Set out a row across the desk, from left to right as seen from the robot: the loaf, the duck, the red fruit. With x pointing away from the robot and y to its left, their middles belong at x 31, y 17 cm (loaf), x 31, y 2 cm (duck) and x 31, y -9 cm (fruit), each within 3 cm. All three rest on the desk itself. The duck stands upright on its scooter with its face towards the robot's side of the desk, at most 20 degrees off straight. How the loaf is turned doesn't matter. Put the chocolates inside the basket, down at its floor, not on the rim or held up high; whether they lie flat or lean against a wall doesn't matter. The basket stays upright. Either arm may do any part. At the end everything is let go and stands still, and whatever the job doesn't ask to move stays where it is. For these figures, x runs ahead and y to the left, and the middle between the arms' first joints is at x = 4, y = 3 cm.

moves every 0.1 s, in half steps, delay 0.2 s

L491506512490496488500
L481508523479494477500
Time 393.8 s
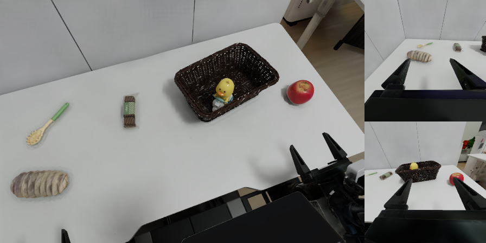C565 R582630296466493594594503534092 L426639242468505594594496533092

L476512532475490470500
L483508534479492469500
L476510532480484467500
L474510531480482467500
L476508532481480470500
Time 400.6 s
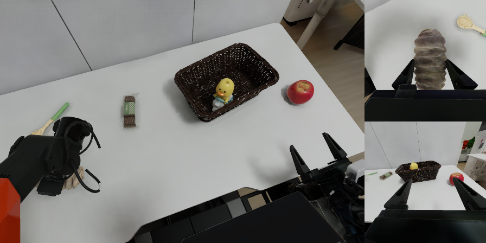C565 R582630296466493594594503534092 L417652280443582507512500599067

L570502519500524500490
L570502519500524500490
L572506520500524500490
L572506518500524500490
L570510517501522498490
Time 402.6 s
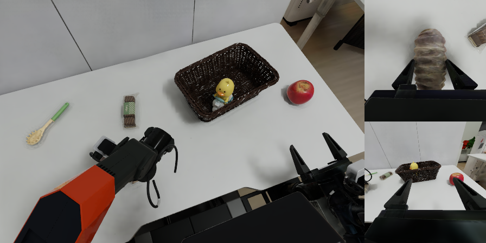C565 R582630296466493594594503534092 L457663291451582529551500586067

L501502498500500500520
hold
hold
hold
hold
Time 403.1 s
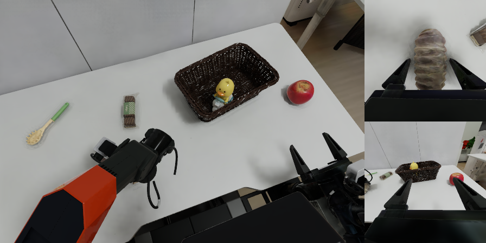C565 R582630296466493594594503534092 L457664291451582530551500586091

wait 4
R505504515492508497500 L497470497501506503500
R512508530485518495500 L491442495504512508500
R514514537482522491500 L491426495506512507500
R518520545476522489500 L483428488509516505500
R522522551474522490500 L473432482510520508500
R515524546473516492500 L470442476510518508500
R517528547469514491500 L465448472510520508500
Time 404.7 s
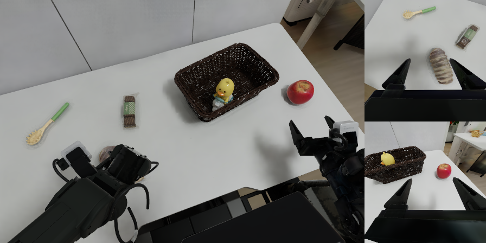C565 R589635313491524597599497510092 L447639282453570553576501565091

R519522547472506496500 L459462468513516505500
R520522550470504495500 L453460466512520507500
R520520545472504496500 L457464467514516503500
R518522545471502498500 L457460467515514501500
R517520547468500499500 L454460464513518505500
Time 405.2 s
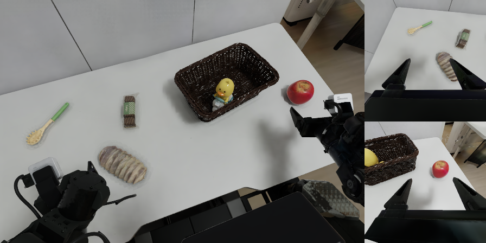C565 R594638324497544590600493507092 L437629275460561568587502549091

R518518543470500500500 L455460466514514503500
R520520545472500500500 L452458463513510500500
R520520550471498502500 L450460463510510502500
R519520547471498502500 L447456464513504500500
R522522551471498502500 L463470478511498500500
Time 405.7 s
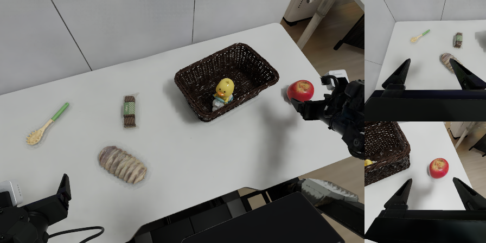C565 R597641334497563578599493509092 L429620268472555579594502533091

R520522550473498503500 L480486491504494499500
R519520547478500503500 L496498499
R511516529487500502500
R509514522490500503500
R510512521490498503500
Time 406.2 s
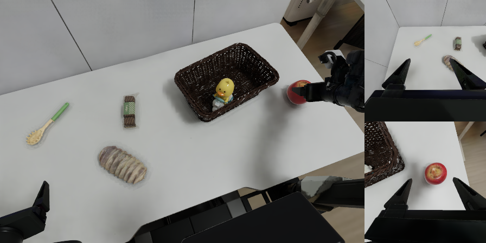C565 R601644344495576565599497512092 L423615264473550582595500532091

R511510523491498501500
R510510521493500502500
R506510517494500500500
R507508515494500500500
R505508515493500502500
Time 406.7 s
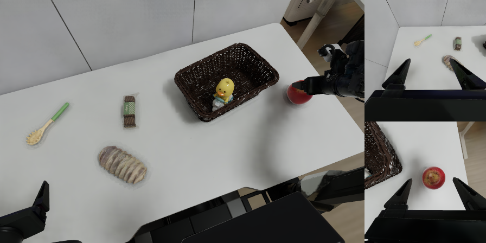C565 R603645349493580560599499513092 L423615264473550582595500532091

R507508515
R505506510
R503504503
hold
hold
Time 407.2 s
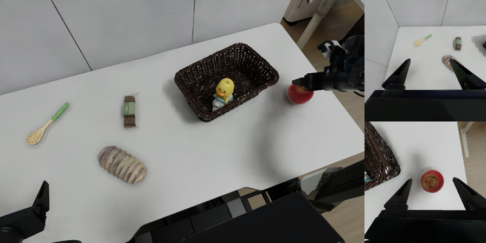C565 R604646352493581558599500513092 L423615264473550582595500532091

hold
R504528499498498499500
R506556500
R504570495
R500568494
R499552496
R498542495
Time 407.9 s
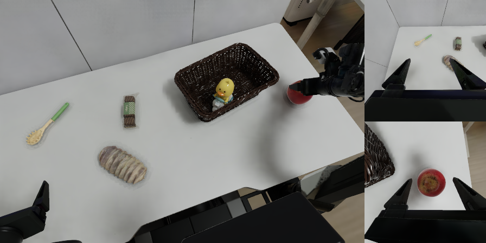C565 R605655353493581558599499514092 L423615264473550582595500532091

R499524496497498501460
R499512497497498501460
R501504498500500500460
R501502498500500500460
R501502498499500502460
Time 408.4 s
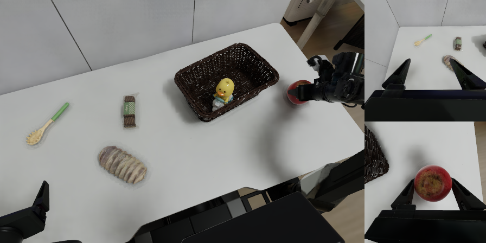C565 R605661352492582557599499515075 L423615264473550582595500532091

R501502498500500500460
R500484500
R498466499
R498438499
R502414507
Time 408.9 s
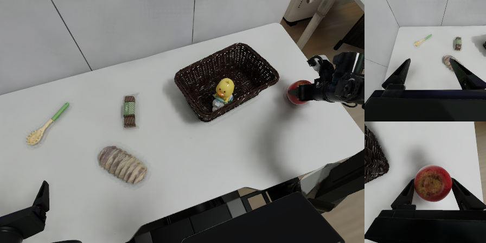C565 R605661351491583556599500515075 L423615264473550582595500532091

R503434510507500498490
R502466507507500498490
R500490500
R498494499
R497496501
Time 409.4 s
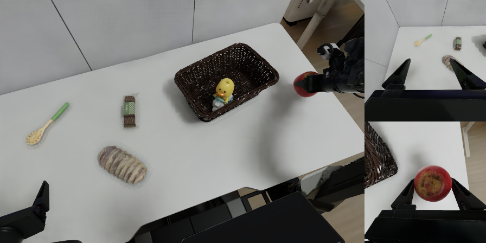C565 R605650352491582557599500515075 L423615264473550582595500532091

R499496502
R497496501
hold
R488498474
R476500449
R469498433
R466492435
R466492436
R464494436
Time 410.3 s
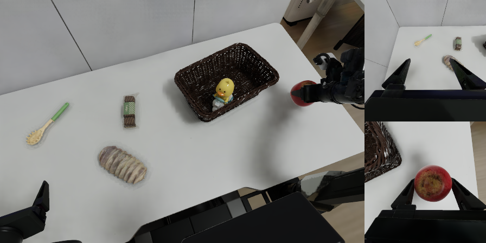C565 R601650342491583555599500515075 L423615264473550582595500532091

R462496435
R461494437
R457494437
R454494440
R450496444
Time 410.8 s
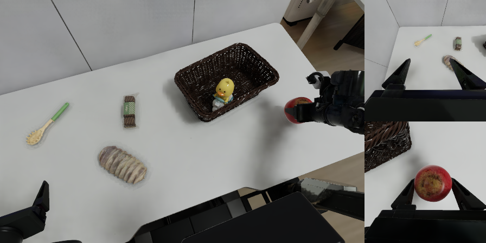C565 R592650327492583556599500513075 L423615264473550582595500532091

R447496447502494501490
R440498448502492501490
R435498451503492499490
R427500456503490499490
R420500462503486499490
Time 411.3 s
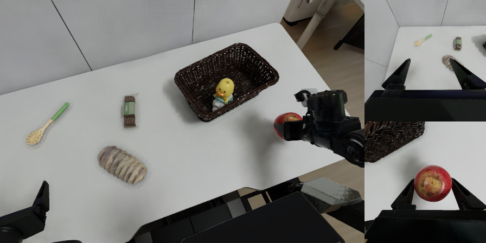C565 R581650314494582556599500510075 L423615264473550582595500532091

R417502470499486497490
R415504477497488497490
R415506482497490497490
R417508489498492495490
R419508494498494495490
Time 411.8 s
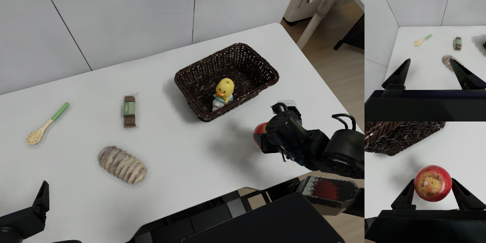C565 R564649307491581558599502513075 L423615264473550582595500532091

R421510501498496495490
R424512504498496495490
R424514509498498495490
R426516511
R426518516
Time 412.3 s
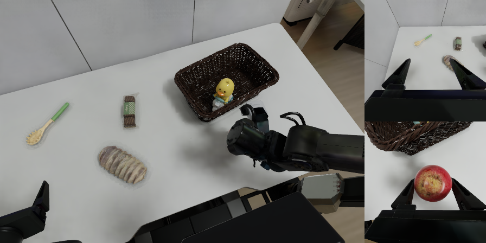C565 R545650307490581557599502515075 L423615264473550582595500532091

R428518516
R432522516
R439524514
R453524513
R464524510
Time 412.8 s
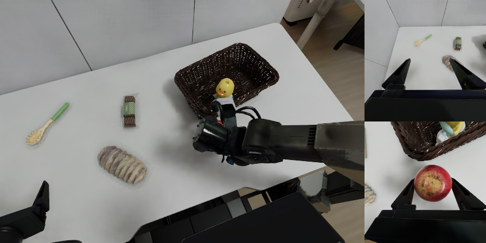C565 R529652310490582557599501515075 L423615264473550582595500532091

R474526507
R479524505
R483520505
R486516503
R493516502
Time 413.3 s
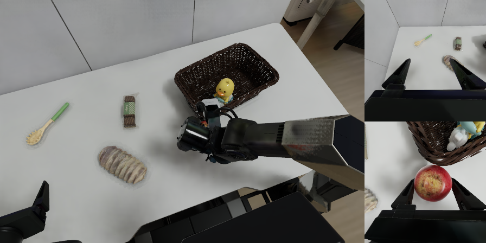C565 R522656312491582556599500515075 L423615264473550582595500532091

R496518501
R499520502
R500520500
R502514501501500498518
R500508500501500498518
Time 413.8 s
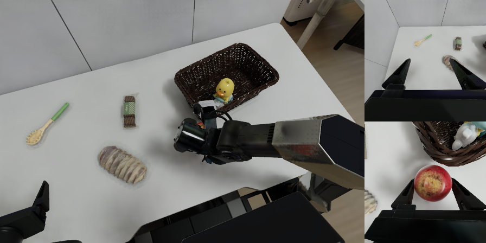C565 R520659312490582557599501516075 L423615264473550582595500532091

R500506500501500498515
R500506500
R500506500
R500504500
hold
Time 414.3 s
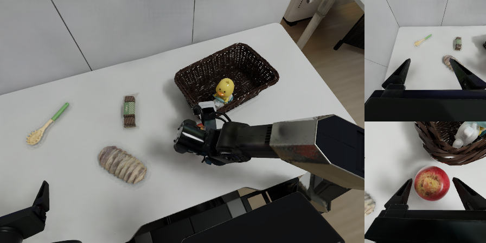C565 R520660313491581557599500516091 L423615264473550582595500532091

hold
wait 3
R502460501
R504418501498498499500
R520390509498496506500
R540382519499496508500
